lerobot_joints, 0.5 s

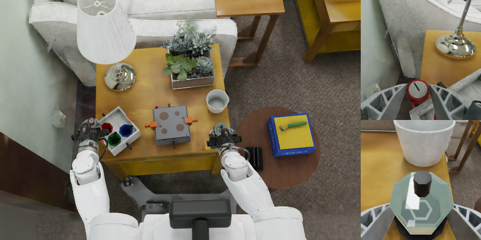R joints -96 -71 63 -87 26 19 -18, 456 -151 12, 76 7 -65, 9 -100 0, 64. L joints 103 -77 -109 -88 -11 21 -10, 497 400 93, 86 12 -50, 14 -99 0, 29. Camera -11 26 1423, 35 0 -94, -4 -100 -1
{"right_j1.pos": -96.1, "right_j2.pos": -70.8, "right_j3.pos": 62.8, "right_j4.pos": -87.3, "right_j5.pos": 26.3, "right_j6.pos": 19.4, "right_j7.pos": -18.5, "right_grip.pos": 59, "left_j1.pos": 102.6, "left_j2.pos": -76.7, "left_j3.pos": -108.6, "left_j4.pos": -88.1, "left_j5.pos": -10.7, "left_j6.pos": 20.8, "left_j7.pos": -10.4, "left_grip.pos": 27}

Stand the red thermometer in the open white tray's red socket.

{"right_j1.pos": -96.1, "right_j2.pos": -70.8, "right_j3.pos": 62.8, "right_j4.pos": -87.3, "right_j5.pos": 26.3, "right_j6.pos": 19.4, "right_j7.pos": -18.5, "right_grip.pos": 49, "left_j1.pos": 102.1, "left_j2.pos": -76.7, "left_j3.pos": -108.4, "left_j4.pos": -86.8, "left_j5.pos": -10.6, "left_j6.pos": 19.5, "left_j7.pos": -10.5, "left_grip.pos": 17}
